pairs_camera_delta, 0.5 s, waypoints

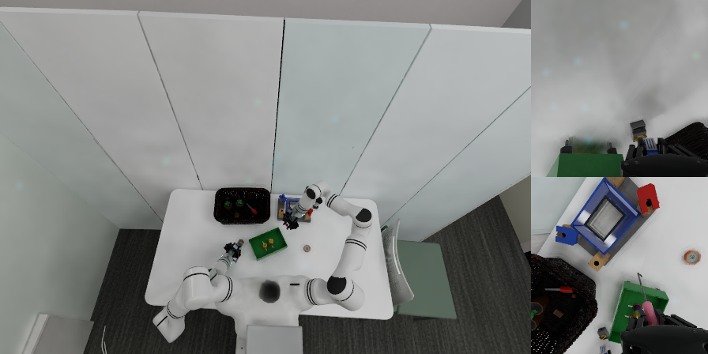R 104 236 1358, -30 55 78, 62 73 -28, 14. L -152 355 1417, 18 -16 97, -80 -60 5, 19. Camera 1462, 1 -50 -86

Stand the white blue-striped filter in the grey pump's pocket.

R: position x=+0 y=+0 z=+0 grip=-14 | L: position x=+3 y=+4 z=+11 rotation rx=-1.5 ry=+1.2 rz=-4.3 grip=-19
